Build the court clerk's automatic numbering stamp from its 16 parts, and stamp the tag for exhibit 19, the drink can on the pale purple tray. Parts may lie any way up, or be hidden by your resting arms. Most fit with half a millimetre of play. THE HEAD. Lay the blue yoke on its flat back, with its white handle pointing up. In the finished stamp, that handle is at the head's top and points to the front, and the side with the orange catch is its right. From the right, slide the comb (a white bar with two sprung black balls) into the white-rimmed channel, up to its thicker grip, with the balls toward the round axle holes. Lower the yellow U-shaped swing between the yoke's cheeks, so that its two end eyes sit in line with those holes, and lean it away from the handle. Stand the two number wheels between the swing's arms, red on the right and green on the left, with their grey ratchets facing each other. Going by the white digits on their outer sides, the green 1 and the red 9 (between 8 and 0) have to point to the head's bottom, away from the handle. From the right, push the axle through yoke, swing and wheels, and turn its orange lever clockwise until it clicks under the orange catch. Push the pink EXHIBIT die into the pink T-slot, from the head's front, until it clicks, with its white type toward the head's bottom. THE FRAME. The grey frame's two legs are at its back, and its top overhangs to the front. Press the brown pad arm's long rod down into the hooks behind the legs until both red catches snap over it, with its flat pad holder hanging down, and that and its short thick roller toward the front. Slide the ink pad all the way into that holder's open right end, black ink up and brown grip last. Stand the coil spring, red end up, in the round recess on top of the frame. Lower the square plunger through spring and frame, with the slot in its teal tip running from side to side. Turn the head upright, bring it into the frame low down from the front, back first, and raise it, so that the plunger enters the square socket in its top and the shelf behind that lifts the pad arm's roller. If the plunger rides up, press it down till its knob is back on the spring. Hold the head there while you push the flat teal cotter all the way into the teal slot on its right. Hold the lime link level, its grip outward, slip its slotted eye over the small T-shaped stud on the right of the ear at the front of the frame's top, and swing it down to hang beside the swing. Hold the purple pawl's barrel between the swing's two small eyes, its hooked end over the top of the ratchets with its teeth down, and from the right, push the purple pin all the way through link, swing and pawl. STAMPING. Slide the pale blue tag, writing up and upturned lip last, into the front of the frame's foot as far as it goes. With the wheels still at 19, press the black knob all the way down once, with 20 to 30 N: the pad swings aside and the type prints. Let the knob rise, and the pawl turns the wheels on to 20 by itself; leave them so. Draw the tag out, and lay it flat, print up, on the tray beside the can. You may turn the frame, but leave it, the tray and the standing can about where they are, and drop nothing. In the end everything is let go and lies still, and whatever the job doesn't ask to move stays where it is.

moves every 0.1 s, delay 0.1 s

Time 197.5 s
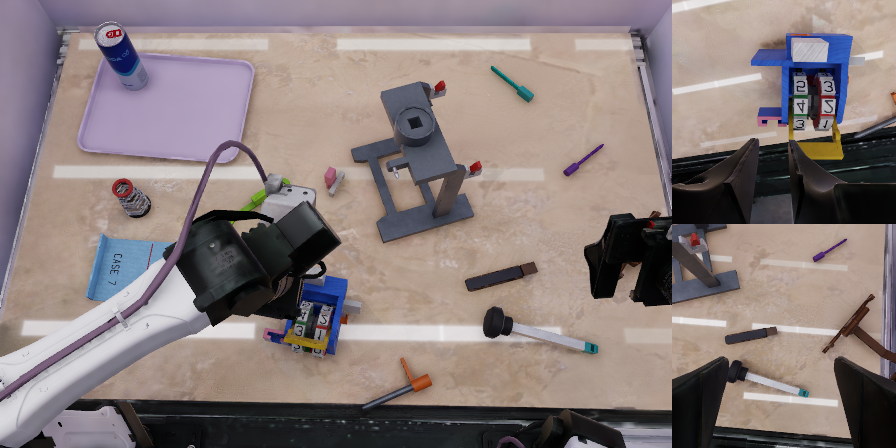C568 R583659309491557582599499511085 L476686300505592538598502483022

R486522488495487501500 L455483509513499501500
R484524486494485501495 L455485509513499501500
R481527485494482501495 L455486509513499502500
R480527484494481500500 L455488509513499503500
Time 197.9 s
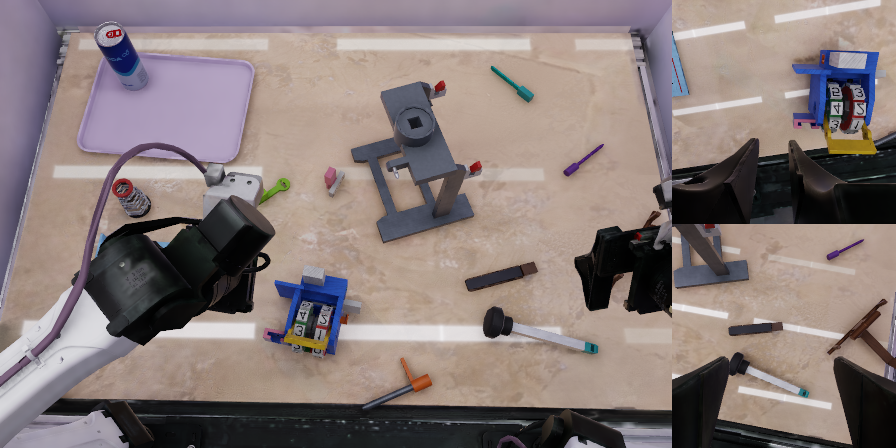C568 R580662307482558579597498523081 L463679303507587549599500485022

R480526484495482500500 L455485508513500501500
R480523485495483501500 L456484509513502500500
R483520486495485501500 L463488507511503499500
R483519487495486502500 L466488507511504500500
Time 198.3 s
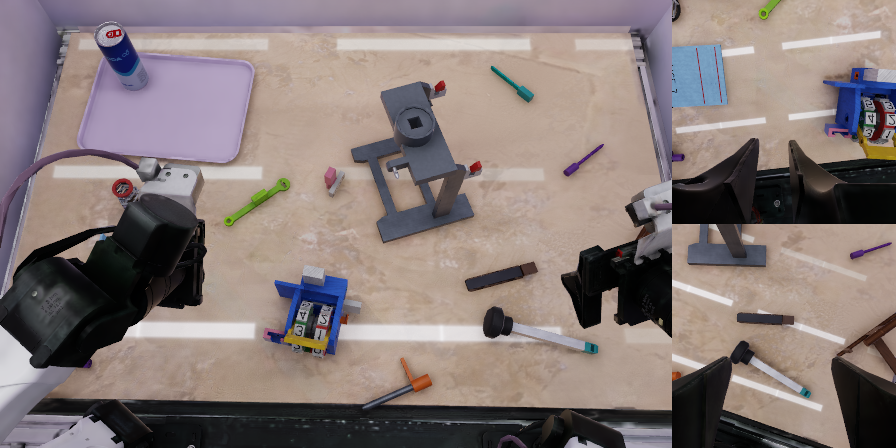C568 R576666305473560575593497536081 L448672306506579561600500490022

R483519487495487502500 L469489507511505500500
R482520487495487502500 L466488509511504501500
R481524486493485502493 L465486509512504500500
R479526485493482502493 L467483509513505500500
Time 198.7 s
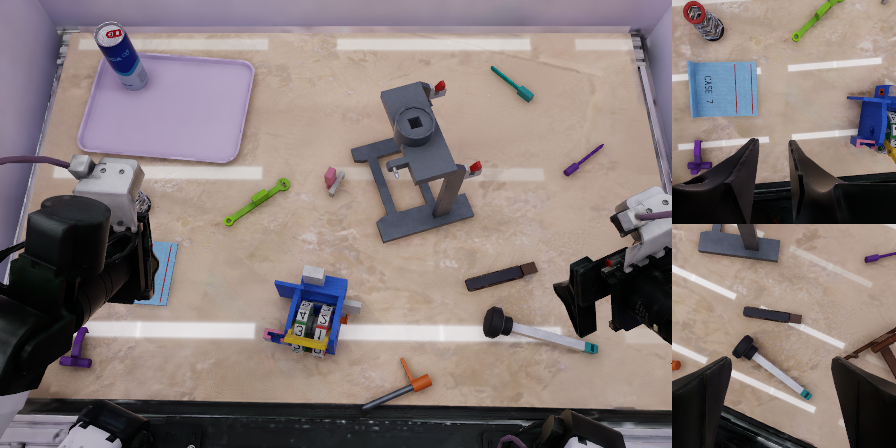C568 R574669304467561572589496545079 L435667308504572569600501494022

R477529483492480503495 L468482510513506500500
R481524484493483503500 L482488508510508501500
R480523483493483503500 L483488508510508500500
R478524482493481503500 L481485508510507500500
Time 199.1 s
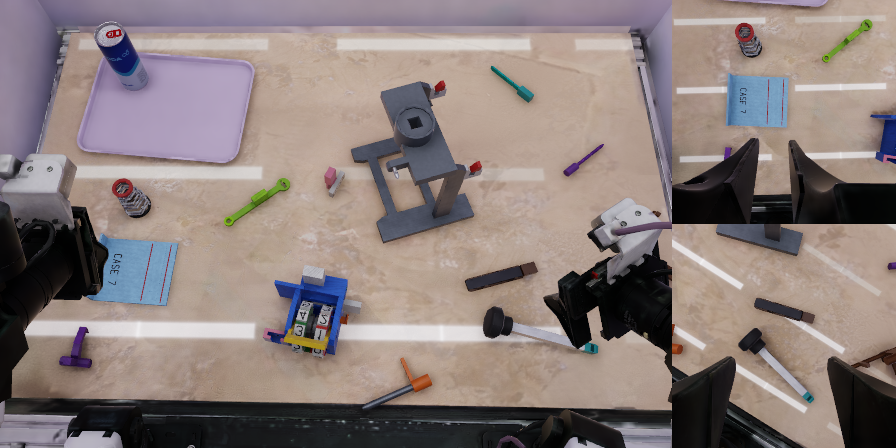C568 R570673302459563566582495556074 L425662309502566575600502495022

R476527480493480503500 L471481507512504499500
R474530478492476502494 L482483507511505499500
R472532477493474501493 L499484507510509500500
R471533476493471501492 L511486509508511500500
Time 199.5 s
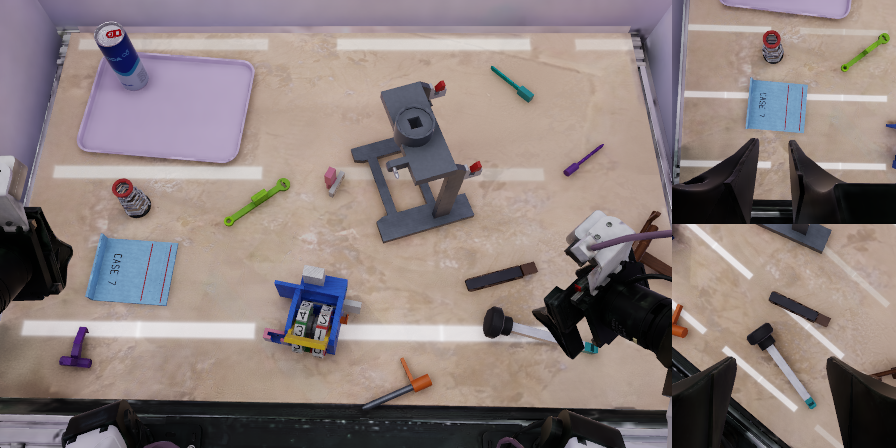C568 R566679300449565556571495571069 L414661309500562578600500501022

R471534474492471501500 L509488507507508501500
R472533473493471501495 L507489507506506501500
R471532472492471501500 L505490506506505501500
R471531476495471500494 L504491505505504500500
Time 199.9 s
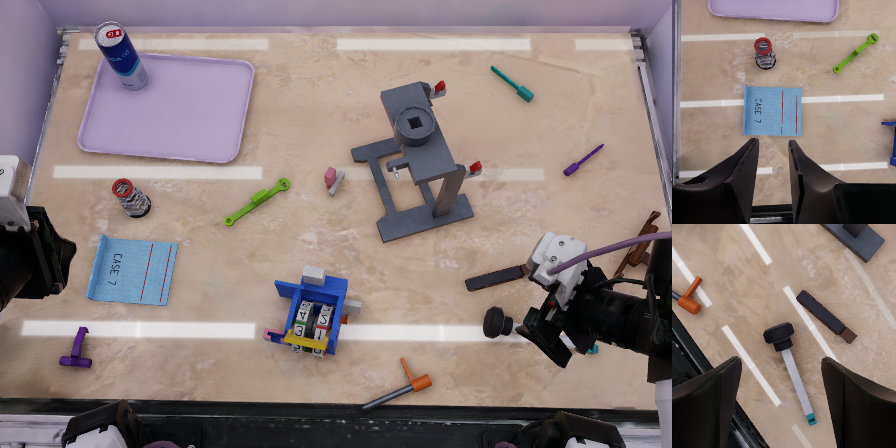C568 R559687296439569538549495587063 L416660310504560580600500495022

R472529480497471500500 L502493504504502500500
R475531481497472499494 L501495502
R478532481497472497500 L500498500
R479533478495472497494
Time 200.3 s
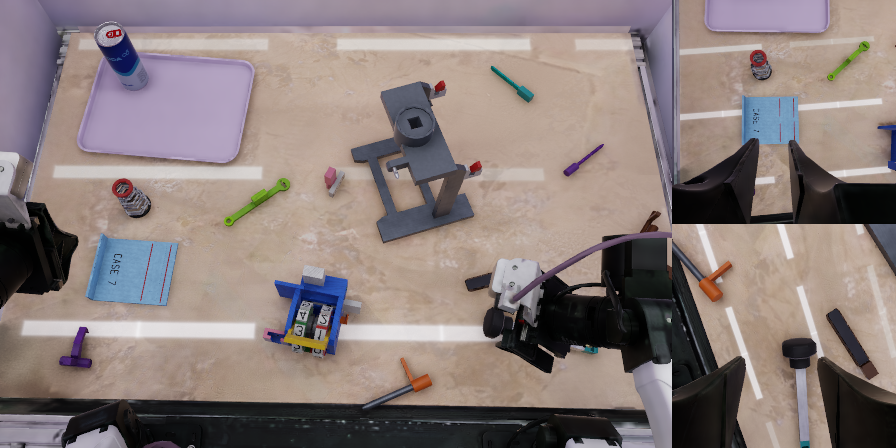C568 R551695292433571519523496597056 L417658311506557582600500493022

R480533476495473497500
R481534475494473496494
R481533474494473496500
R482533474494473496495
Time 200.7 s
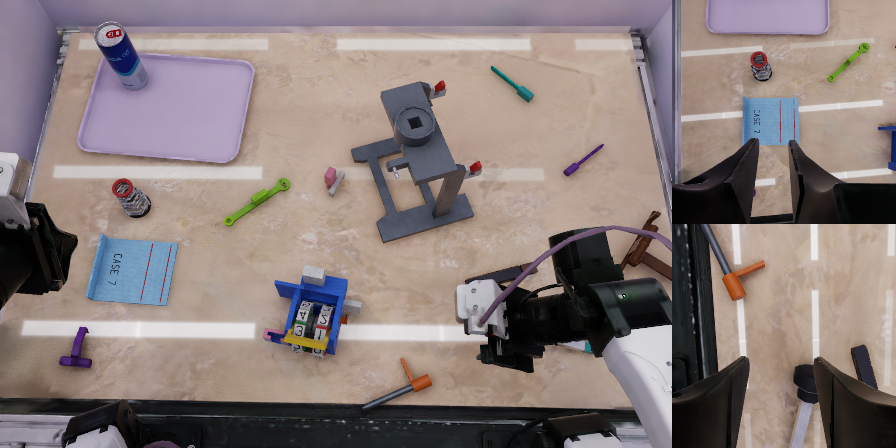C568 R544703288432574497495499600050 L417657311506557582600500493022

R484532474494474496500
R491524477495481497500
R492520478494484497500
R493517479493486497500
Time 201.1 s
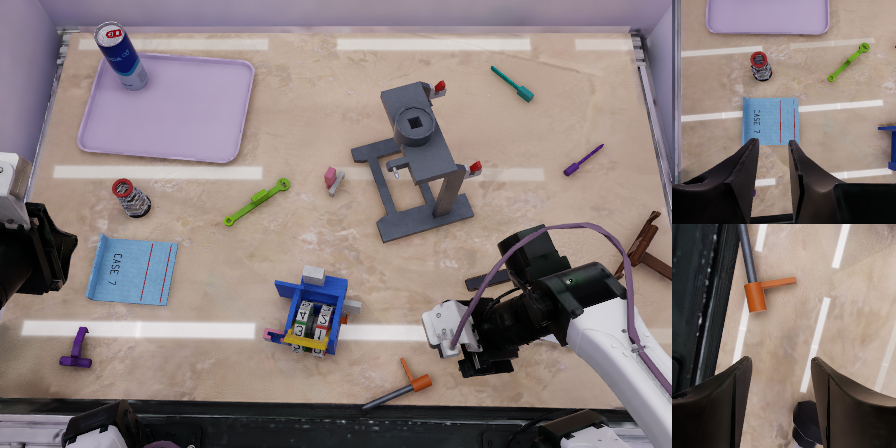C568 R538710285436575482474500597048 L417657311506557582600500493022

R492517477492485497500
R495514479492489497500
R497511482493493498500
R499509484494497498500
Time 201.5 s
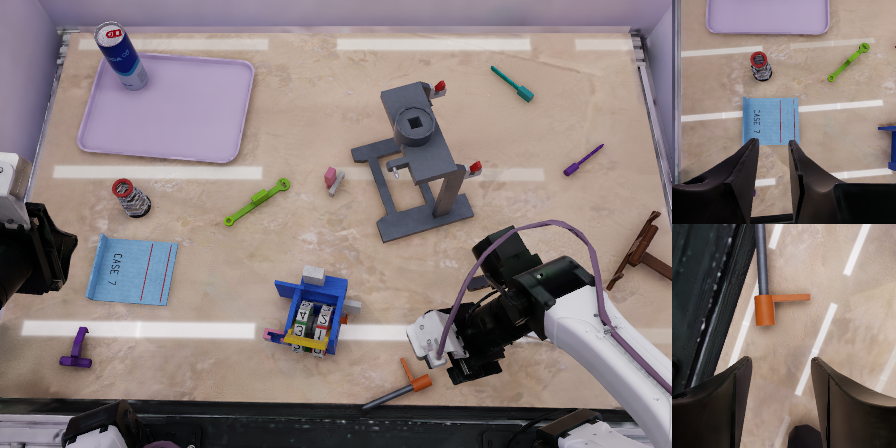C568 R535713283440575473463504593048 L417657311506557582600500493022

R499510483493498498500
R499511481492499498500
R499512478490500497500
R500513478490500497500
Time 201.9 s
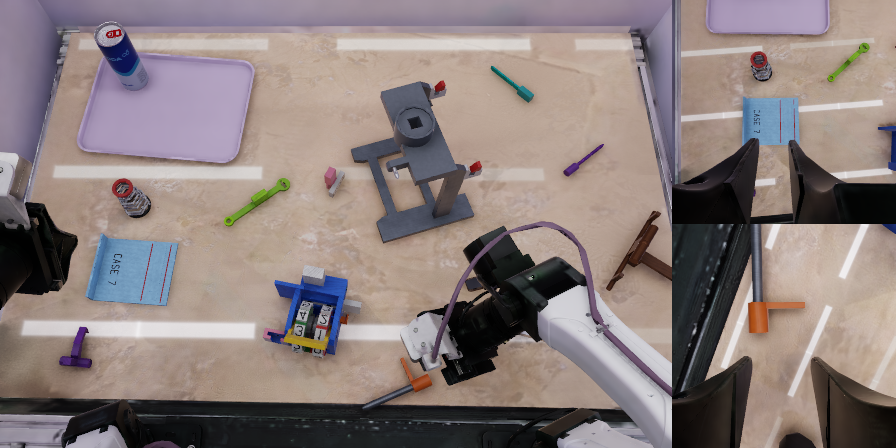C568 R533715283440575473461502592048 L417657311506557582600500493022

R502510479490501497500
R504508480490501497500
R505506481490501497500
R505506480491500497500
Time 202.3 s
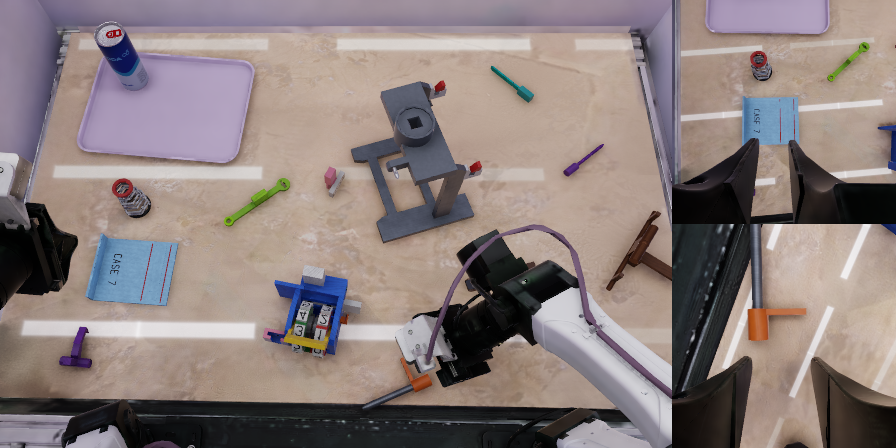C568 R532716283440575473461502592048 L417657311506557582600500493022

R506506480491500497500
R506506480491500497500
R505505482491500497500
R504502487493500498500
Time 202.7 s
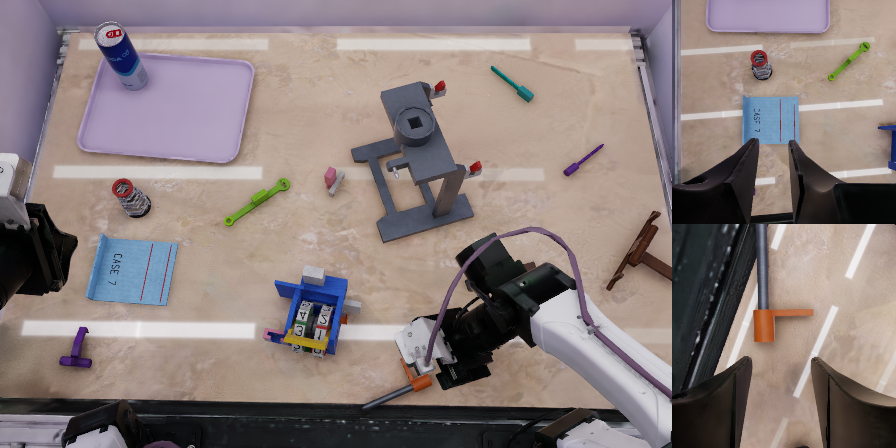C568 R532717281441575471462506592048 L417658311505557582600500493022

R502500490495500499500
R501499494497500500500
R500499496
hold
